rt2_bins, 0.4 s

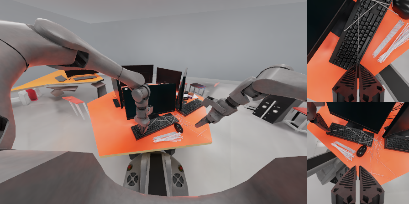R 188 -275 159, 27 30 -91, 74 -67 0, 10. L 204 103 63, 7 4 -100, -56 -83 -7, 2. Base. Camera -241 25 587, 86 0 -50, 1 -100 1

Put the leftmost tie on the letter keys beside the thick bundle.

0 128 128 128 128 128 128 231 126 128 129 128 128 128 255 128 128 128
